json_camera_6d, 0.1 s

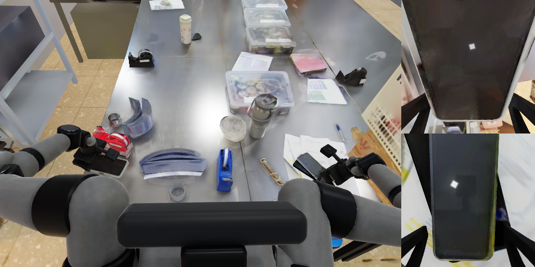R 507 173 948, -19 38 90, 85 -39 34, 81. L -425 109 932, -18 62 77, -23 73 -64, 80. Camera 851, 2 -65 -76
{"right": {"position": [0.507, 0.173, 0.948], "rotation": [-0.486, -0.837, 0.252, 0.853, -0.391, 0.344], "gripper": 0.081}, "left": {"position": [-0.425, 0.109, 0.932], "rotation": [0.955, 0.297, -0.009, -0.234, 0.729, -0.643], "gripper": 0.080}}

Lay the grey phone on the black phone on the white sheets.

{"right": {"position": [0.507, 0.179, 0.949], "rotation": [-0.484, -0.835, 0.262, 0.854, -0.384, 0.351], "gripper": 0.082}, "left": {"position": [-0.425, 0.109, 0.932], "rotation": [0.955, 0.298, -0.010, -0.234, 0.729, -0.644], "gripper": 0.039}}
